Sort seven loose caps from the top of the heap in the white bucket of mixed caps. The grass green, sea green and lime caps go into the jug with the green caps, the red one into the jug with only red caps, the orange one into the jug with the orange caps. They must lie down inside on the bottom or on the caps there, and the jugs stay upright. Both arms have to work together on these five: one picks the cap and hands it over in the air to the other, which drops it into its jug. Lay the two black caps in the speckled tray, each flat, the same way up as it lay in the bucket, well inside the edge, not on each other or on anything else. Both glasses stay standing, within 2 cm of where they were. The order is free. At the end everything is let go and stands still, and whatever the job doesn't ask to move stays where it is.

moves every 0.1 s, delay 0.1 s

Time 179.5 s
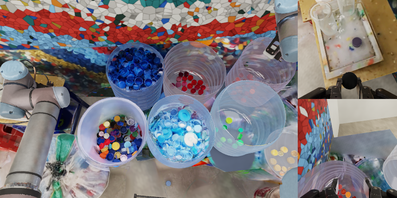C567 R642659365557582502503500400049 L360721334477597499539511592029

L453531500500496503490
L474517500
L487509500
L493504501
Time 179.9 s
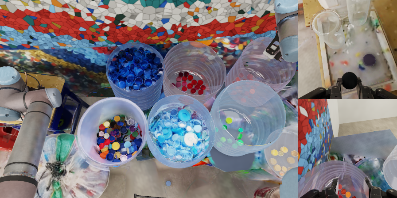C567 R642659365557582502503500400049 L347730334474597497534512593029

L496502501
L498501501
hold
hold
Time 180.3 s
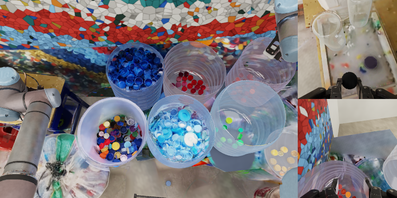C567 R642659365557582502503500400049 L345731334474596497534512593029

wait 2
L499505501500496500490
L498511501500493500490
L497517502500490500490
L497516501500491500490
L497517501500493500490
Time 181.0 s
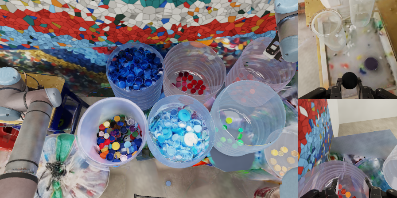C567 R642659365557582502503500400049 L345733335474596496530512595029

L498517500500496500490
L499519500
L499520500
L500518499
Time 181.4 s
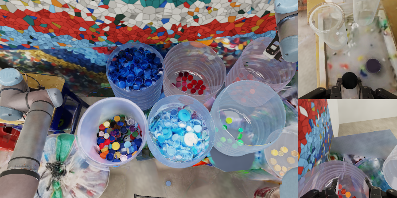C567 R642659365557582502503500400049 L344737335474596495526511596029

L500515498
L500512498
L500510498
L500507499
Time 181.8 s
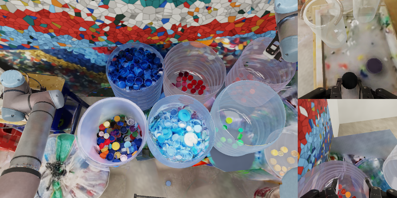C567 R642659365557582502503500400049 L344740335474596496526511596029

L500505499
L500504499499500500514
L500503499499500500512
L500502499499500500512
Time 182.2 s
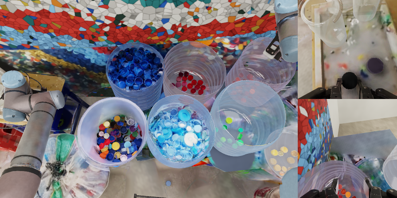C567 R642659365557582502503500400049 L344741335474596495526512596029

L500501499500500500512
L500500500500500500506
hold
hold
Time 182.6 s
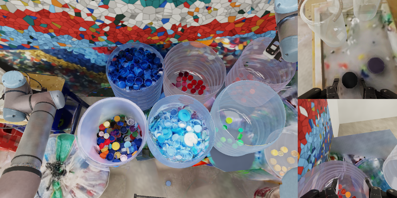C567 R642659365557582502503500400049 L344742335474596495526512596041

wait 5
L500494499
L500488499
L500482499
L500476500
L500473501
L500472502
L500472501
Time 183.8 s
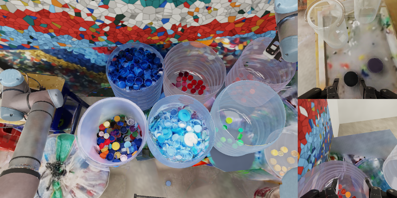C567 R642659365557582502503500400049 L344737334474596494526512596041

L500472501
L500477501
L500477501
L500476501
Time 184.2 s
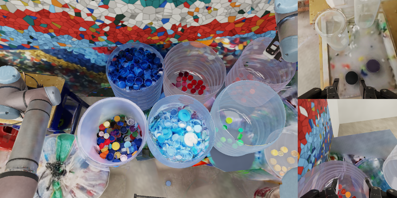C567 R642659365557582502503500400049 L344732334474596494526512596041

L500475501
L500473501
L500473501
L500472501
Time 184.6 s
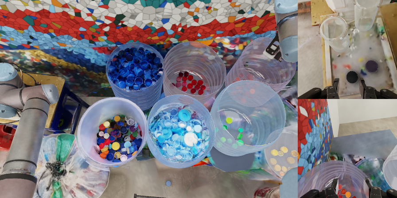C567 R642659365557582502503500400049 L344727334474596494526512596041

L500473502
L500478502
L500484501
L500490501
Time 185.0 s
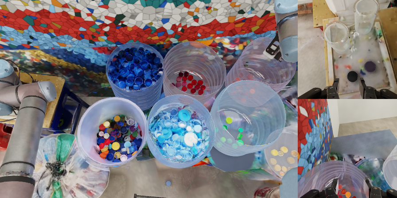C567 R642659365557582502503500400049 L344721334474596494526512596041

L500493501
L500495501
L500496501
L500497501
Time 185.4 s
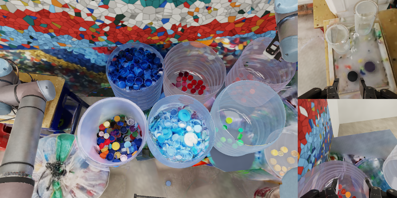C567 R642659365557582502503500400049 L344720334474596495526512596041

L500498501
hold
hold
hold
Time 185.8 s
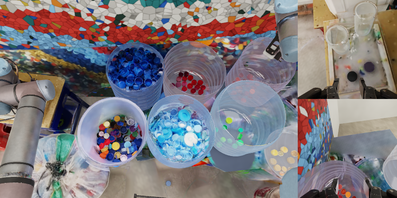C567 R642659365557582502503500400049 L344719335474596495526512596041

hold
hold
hold
hold
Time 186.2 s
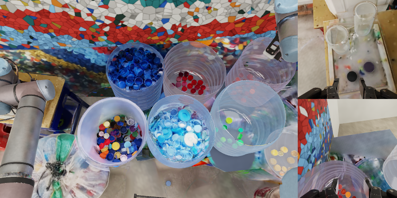C567 R642659365557582502503500400049 L344719335474596495526512596041

hold
hold
hold
hold
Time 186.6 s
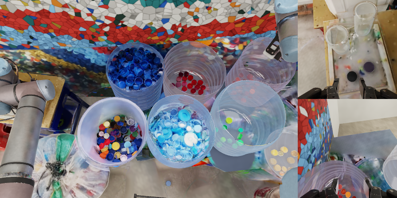C567 R642659365557582502503500400049 L344719335474596495526512596041

hold
hold
hold
hold
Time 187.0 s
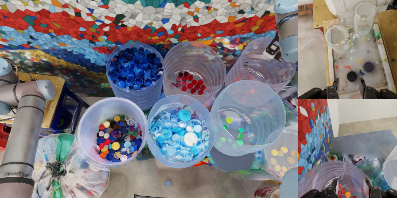C567 R642659365557582502503500400049 L344719335474596495526512596041

done
